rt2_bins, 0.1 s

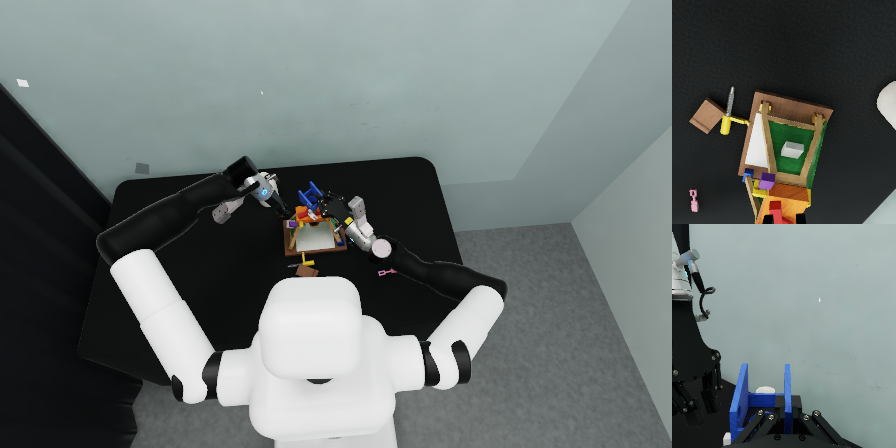R 546 -10 256, 74 65 17, 66 -75 3, 6. L 520 102 213, 13 -33 -94, 93 37 -1, 22. Camera -132 -21 1238, 50 -3 -87, -6 -100 0

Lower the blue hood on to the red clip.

0 128 128 128 128 128 128 255 128 128 128 128 128 128 179
